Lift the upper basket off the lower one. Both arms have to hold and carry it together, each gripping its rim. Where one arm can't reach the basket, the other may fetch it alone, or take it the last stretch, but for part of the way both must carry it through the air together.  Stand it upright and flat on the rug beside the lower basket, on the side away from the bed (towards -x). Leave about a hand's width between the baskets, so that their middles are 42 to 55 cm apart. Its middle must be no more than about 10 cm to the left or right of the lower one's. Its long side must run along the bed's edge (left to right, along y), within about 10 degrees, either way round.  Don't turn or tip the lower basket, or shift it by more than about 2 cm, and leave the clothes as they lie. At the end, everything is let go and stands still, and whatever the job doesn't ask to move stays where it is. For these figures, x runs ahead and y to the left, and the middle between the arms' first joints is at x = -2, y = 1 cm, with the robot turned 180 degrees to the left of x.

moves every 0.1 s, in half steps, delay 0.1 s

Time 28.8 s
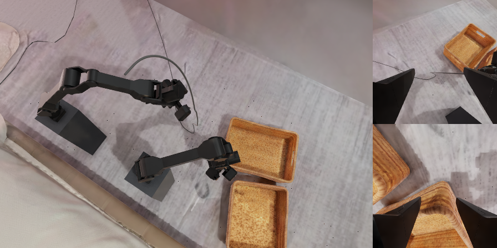C571 R552853309521598505429512569056 L502763364554580527552494415080

R511512508502502498500
R521502518503502494500
R520500522503502494500
R522498522505502495500
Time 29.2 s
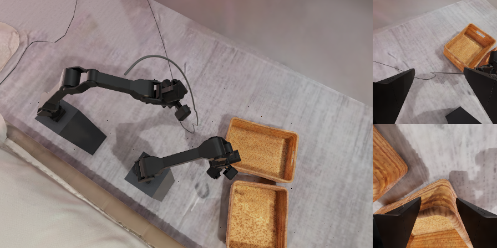C571 R554855311523597506430512570056 L502763364554580527552494415080

R520498522505502495500
R521500520503502494500
R523498520503502494500
R520498516
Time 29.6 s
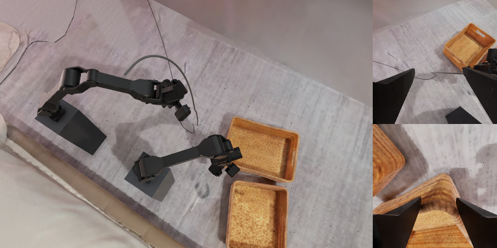C571 R558855315526596508431512572056 L502763364554580527552494415080

R518498515503502494500
R521498518505504495500
R524498523505504495500
R525498521505506495500
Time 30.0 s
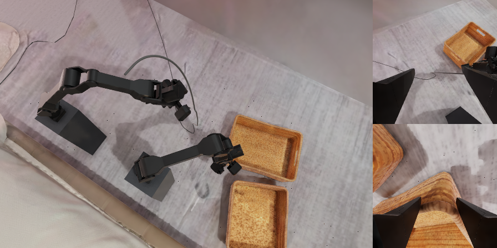C571 R561855318529595509433513573056 L502763364554580527552494415080

R524496523505506493500
R524496523505504493500
R521498520505504495500
R525496521505504495500
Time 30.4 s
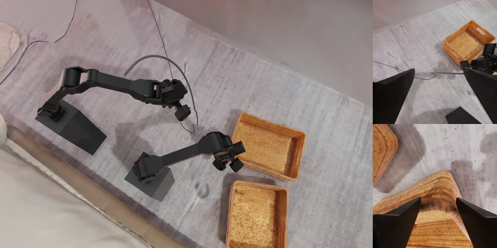C571 R565855323533594512436513576056 L502763364554580527552494415080

R525498519505506495500
R525498519505504495500
R527498521505504493500
R527496521505504493500
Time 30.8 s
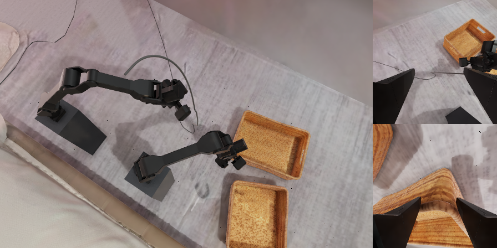C571 R570855327536592514439512578056 L502763364554580527552494415080

R525496521505504493500
R525496521505504495500
R523498516505504495500
R525498517507504495500
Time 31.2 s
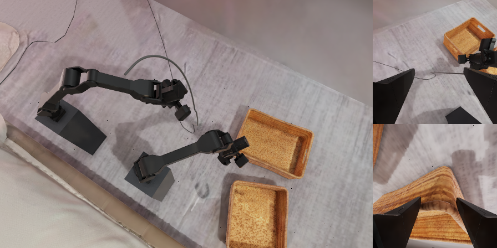C571 R574855331540590516441512580056 L502763364554580527552494415080

R527496517507504493500
R529496519507504493500
R525498517505504493500
R525496517505504493500
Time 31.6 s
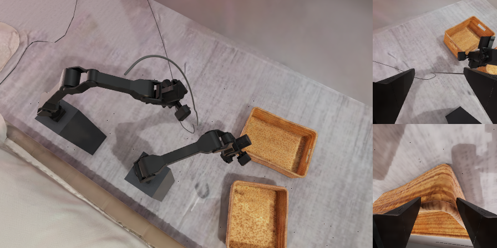C571 R579855334544588518444511582057 L502763364554580527552494415080

R522498514505504495500
R518498511
R507500505
R504498501
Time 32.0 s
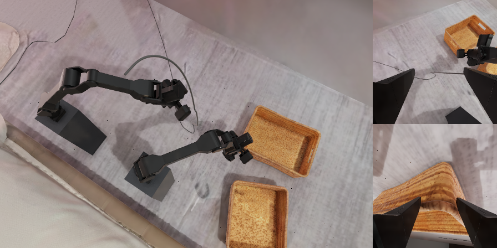C571 R583855337547586520446510584057 L502763364554580527552494415080

R494492497
R493480495
R477462490
R470446486
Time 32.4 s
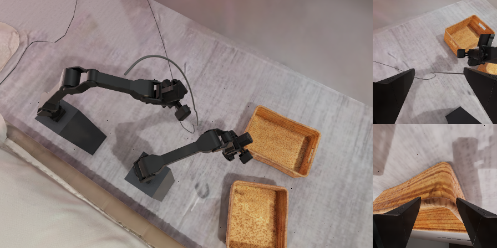C571 R581852336547586520446510584057 L502763364554580527552494415080

R477464490
R493488493
hold
hold
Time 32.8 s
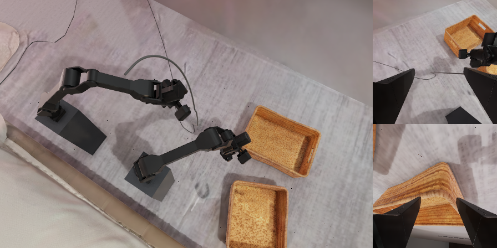C571 R578846335547586520446510584057 L502763364554580527552494415080

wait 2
R483470493500502500512
R466440486500500498512
R456426484500500498517
R456426484500500500510
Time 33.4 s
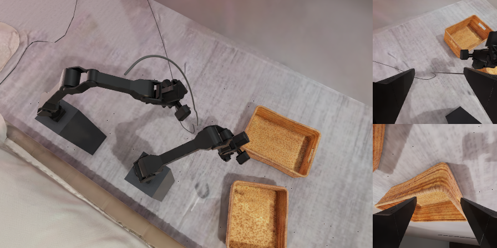C571 R574838333548586520447510584072 L502763364554580527552494415080

R475456489500500500505
R491486496
hold
hold
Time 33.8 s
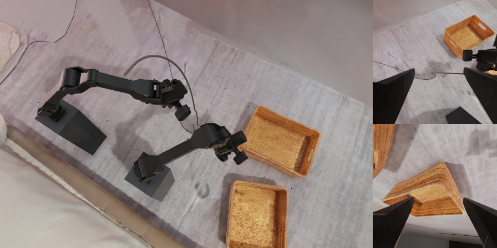C571 R570831331548586520447510584079 L502763364554580527552493415080

hold
hold
hold
hold
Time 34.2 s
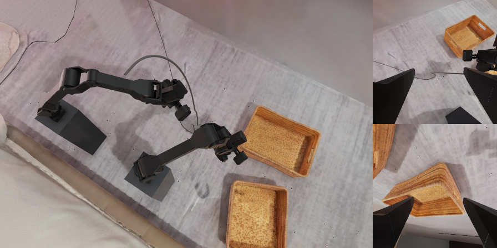C571 R570831331548586520447510584079 L502763364554580527552493415080

hold
hold
hold
hold
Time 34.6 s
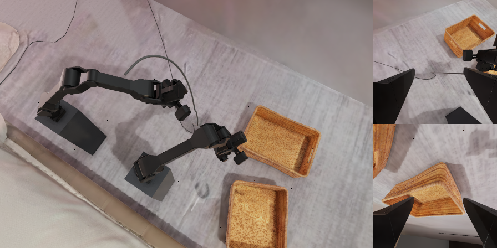C571 R570831331548586520447510584079 L502763364554580527552494415080

hold
hold
hold
hold
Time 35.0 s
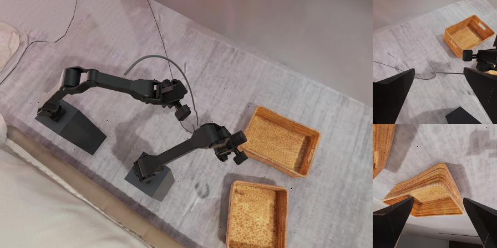C571 R570831331548586520447510584079 L502763364554580527552494415080

done
